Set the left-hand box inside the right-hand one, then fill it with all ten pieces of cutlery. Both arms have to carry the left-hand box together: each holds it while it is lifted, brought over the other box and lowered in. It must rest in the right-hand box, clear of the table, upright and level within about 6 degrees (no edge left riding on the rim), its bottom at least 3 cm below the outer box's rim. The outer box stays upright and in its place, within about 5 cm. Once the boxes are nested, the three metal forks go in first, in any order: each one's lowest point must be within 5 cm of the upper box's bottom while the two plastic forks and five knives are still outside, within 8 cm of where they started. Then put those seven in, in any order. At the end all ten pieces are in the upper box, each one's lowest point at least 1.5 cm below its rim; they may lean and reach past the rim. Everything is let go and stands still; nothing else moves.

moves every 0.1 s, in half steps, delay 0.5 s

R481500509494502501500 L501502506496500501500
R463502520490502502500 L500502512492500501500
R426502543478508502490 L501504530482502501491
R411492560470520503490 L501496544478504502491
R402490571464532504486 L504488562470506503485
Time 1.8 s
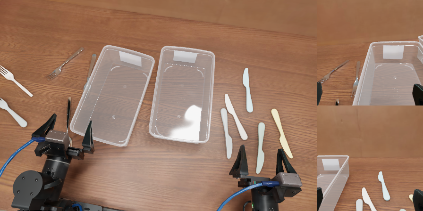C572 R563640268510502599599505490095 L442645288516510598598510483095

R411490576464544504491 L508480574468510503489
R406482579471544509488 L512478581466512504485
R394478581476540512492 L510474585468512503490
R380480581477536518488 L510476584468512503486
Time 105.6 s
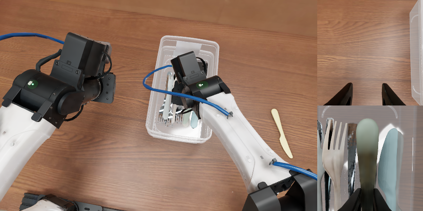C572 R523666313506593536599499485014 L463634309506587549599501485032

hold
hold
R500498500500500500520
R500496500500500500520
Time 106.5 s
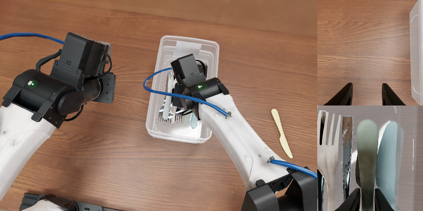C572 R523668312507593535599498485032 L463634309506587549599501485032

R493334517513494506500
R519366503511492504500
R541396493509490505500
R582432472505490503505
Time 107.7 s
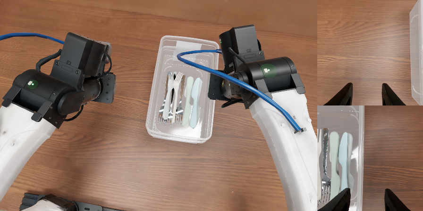C572 R548638304509594533599495487038 L463634309506587549599501485032

R604534446509462505506
R601534449509462505500
R600530455511462504500
R583528466511464504500
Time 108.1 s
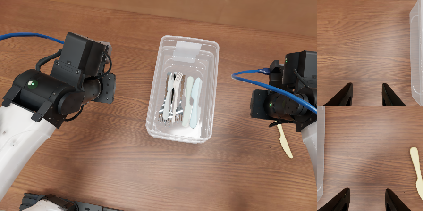C572 R572645294506595532600496492038 L463634309506587549599501485032

R568534472509468505500
R540524483507472507500
R523512492509478505500
R507498503509482505500
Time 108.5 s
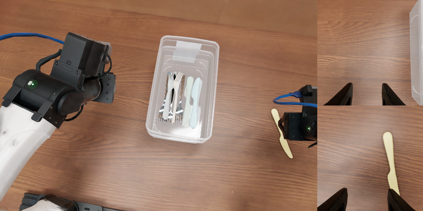C572 R594653284502595532600497501043 L463634309506587549599501485032

R497490507509488505500
R493488509509492505500
R495486509509496505500
R495488509509496505500
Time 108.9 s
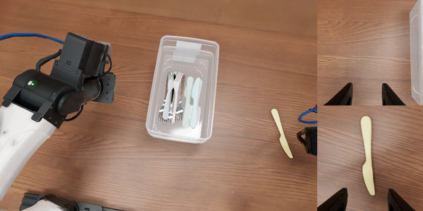C572 R605660279498595532599498512043 L463634309506587549599501485032

R495486509509498505500
R497488507507498505500
R497490507
R501490504
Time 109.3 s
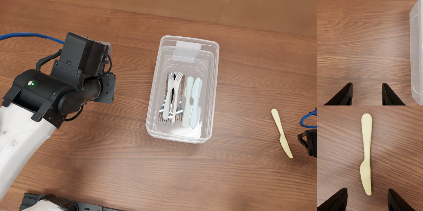C572 R606660279497595532599498516043 L463634309506587549599501485032

R501492504
R502492502
R502494500
hold
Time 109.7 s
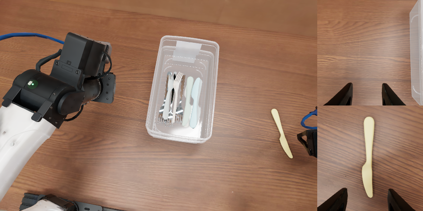C572 R605660280494594535599500517043 L463634309506587549599501485032

hold
hold
hold
R497520507
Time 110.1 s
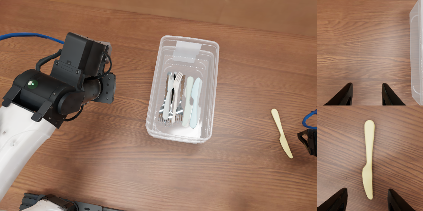C572 R605659281494593536599500517043 L463634309506587549599501485032

R496540513
R486590523
R472640525493502505500
R461654523488504510500
R460642517486504511500
R473602509489506506500
R476576502490506504500
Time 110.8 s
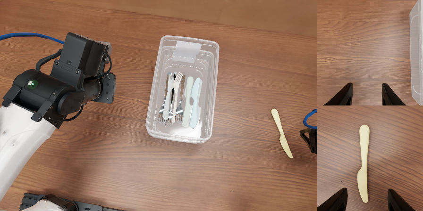C572 R608660284498591541598494517043 L463634309506587549599501485032

R479550493490504504500
R480536491490504504500
R482528489490504504500
R484528490492502501500
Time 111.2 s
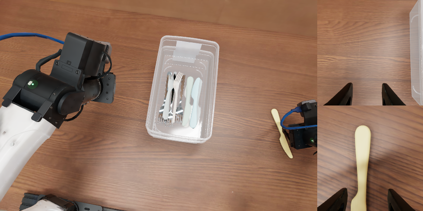C572 R605681290496592539598497517043 L463634309506587549599501485032

R484526490492502501500
R482526489492502501500
R484522490492502503460
R493514493496502501460
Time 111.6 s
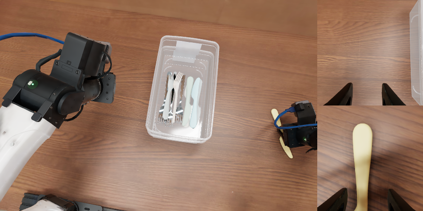C572 R604684290495592539599498516043 L463634309506587549599501485032

R500506498498502500480
R499504496498500500488
R499504496498500500488
R499504496498500500488
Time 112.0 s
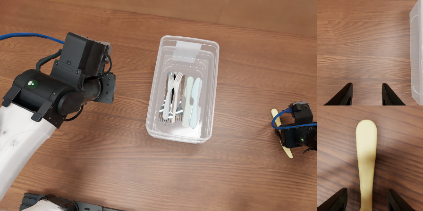C572 R602686289495593536599499516021 L463634309506587549599501485032

R498488498
R498470498
R487430504
R478390512
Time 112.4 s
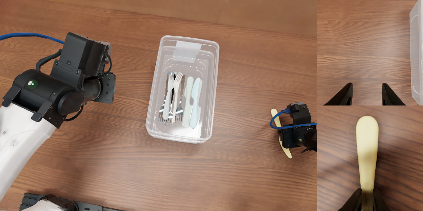C572 R602687289495593536599499515013 L463634309506587549599501485032

R461358533509500492490
R453338557518500489490
R448354555519502491490
R451376545517504493490
R469408532513506494490
R482422523512506496490
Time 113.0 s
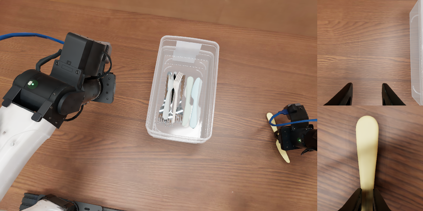C572 R596680286491596528599505516013 L463634309506587549599501485032

R497436519513506496490
R503444518513504496490
R505450515513502496490
R505450515513500496490
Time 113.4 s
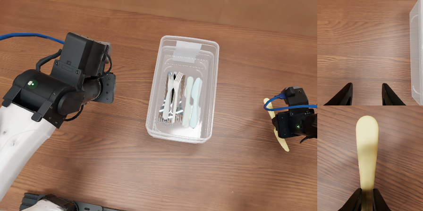C572 R586664292493595530598502518013 L463634309506587549599501485032

R505450515513500496490
R504450513513498496490
R502458512513498496490
R501474506508498499490
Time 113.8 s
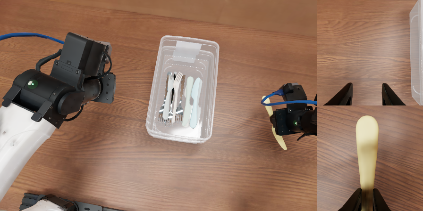C572 R585663293493595530599502515013 L463634309506587549599501485032

R498490502
hold
hold
hold
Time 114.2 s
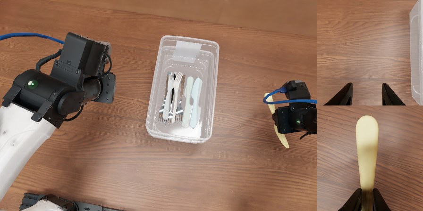C572 R586658294496594534599499515013 L463634309506587549599501485032

hold
hold
hold
hold
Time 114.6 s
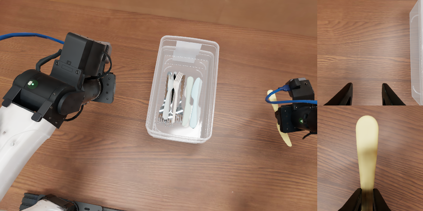C572 R586656295496593535599499515013 L463634309506587549599501485032

hold
hold
hold
R487492504500502498490
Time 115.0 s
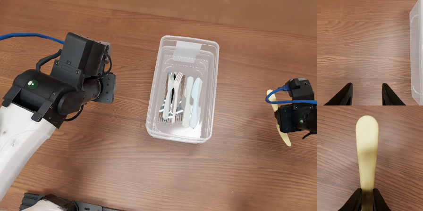C572 R586656295495593536599499515013 L463634309506587549599501485032

R469482509500504500490
R430456520500510498490
R401432529500518498490
R382414536503524495490
R383408538505530495490
R382420536506534497490
R383436538504538497490
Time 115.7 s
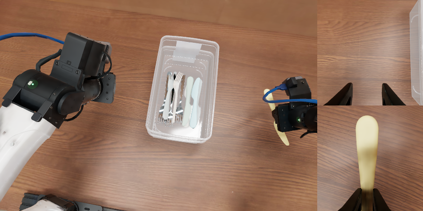C572 R580655296493594534598501518013 L463634309506587549599501485032

R377466539499540496490
R373494544497540496490
R377514543497540496490
R385522542499540494490
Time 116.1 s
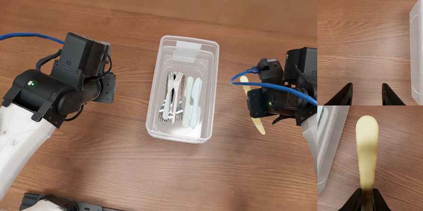C572 R556640302494593535599500515013 L463634309506587549599501485032

R417548534499538494490
R442574528501536494490
R479608520501534494490
R499640508499530492490
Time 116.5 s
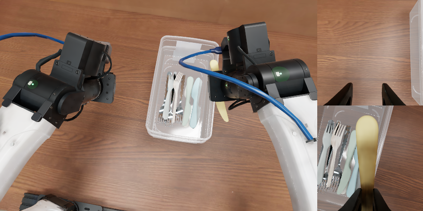C572 R531634308497593536600501507013 L463634309506587549599501485032

R515652493492522491490
R516642489492516491490
R514608489494512491490
R514584489494510491490
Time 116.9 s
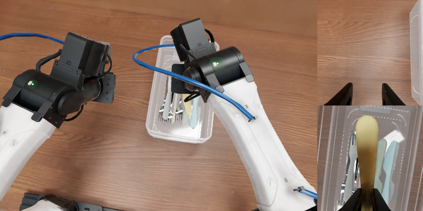C572 R516641314500592538600502495013 L463634309506587549599501485032

R512556490496508490490
R513538492496506490490
R513532492496506490490
R511530492496506490490
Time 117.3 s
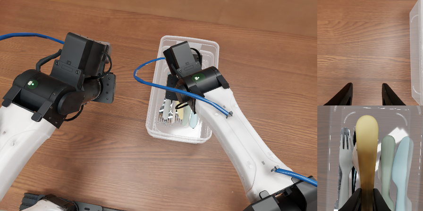C572 R517660314502593537599502488013 L463634309506587549599501485032

R511530492496506490490
R511530494497506492490
R509526494497506492490
R505516495499504496490
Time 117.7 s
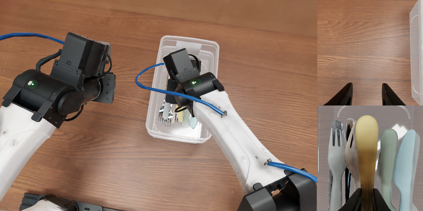C572 R517663313503593536599502488013 L463634309506587549599501485032

R502506498
hold
R500496502
R500496502
R498496500
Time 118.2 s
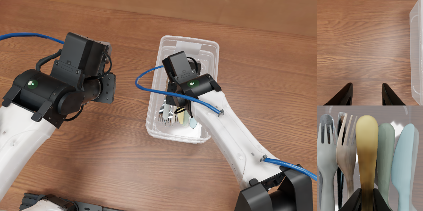C572 R518667313507594534599498485013 L463634309506587549599501485032

R500496500
R500496500
R500496500
R500496500
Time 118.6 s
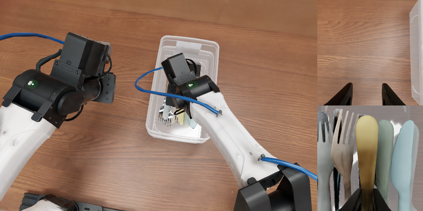C572 R518668312508593535599497485013 L463634309506587549599501485032

R500496500
R500494500500500500520
R500492500500500500520
R498470502500500500516
R498448502
R495392509
R492348515511500502500
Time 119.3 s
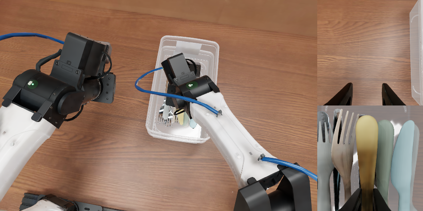C572 R518668312508593535599497485016 L463634309506587549599501485032

R499332516517500505500
R510338511521500505500
R549374490519500503500
R585406478518500501500
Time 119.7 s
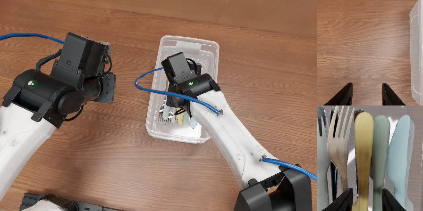C572 R519663310510595530599494485032 L463634309506587549599501485032

R631442458514498498500
R657470447512498496500
R660488441508494497500
R653492436508490497500
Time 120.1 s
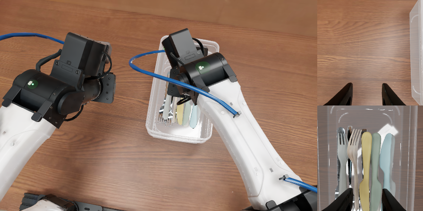C572 R519641311508593536599498485032 L463634309506587549599501485032

R630494444506486499500
R609494449506484499500
R570494468504482499500
R543498477502484500500
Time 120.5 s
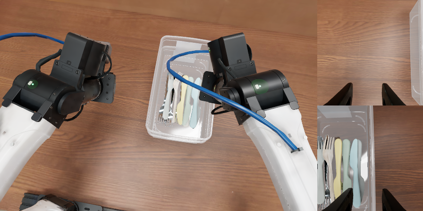C572 R544634303511590543598498479032 L463634309506587549599501485032

R517496491502484502500
R505496495502488502500
R500494498503492504500
R500494498503494504500
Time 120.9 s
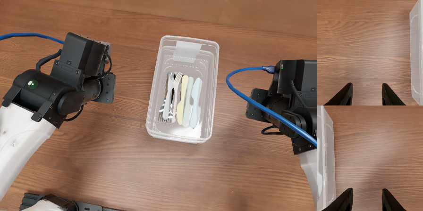C572 R566634295513588546598497479032 L463634309506587549599501485032

R500494498
R502494498
R500494498
hold
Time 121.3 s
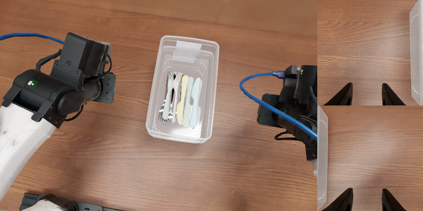C572 R568634294511588546599497483032 L463634309506587549599501485032

hold
hold
hold
hold
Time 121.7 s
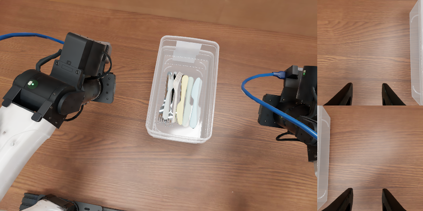C572 R568633294509588547599498485032 L463634309506587549599501485032

hold
hold
hold
hold
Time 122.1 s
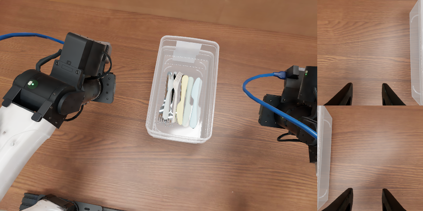C572 R568633294508588547599499485032 L463634309506587549599501485032

hold
hold
hold
hold
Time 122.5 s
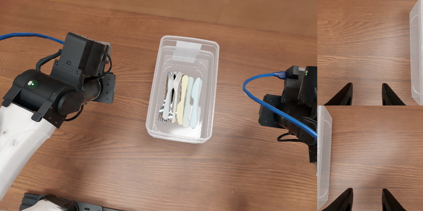C572 R568633294508588547599499485032 L463634309506587549599501485032

hold
hold
hold
hold
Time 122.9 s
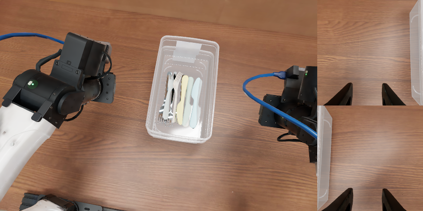C572 R568633294508588547599499485032 L463634309506587549599501485032

done
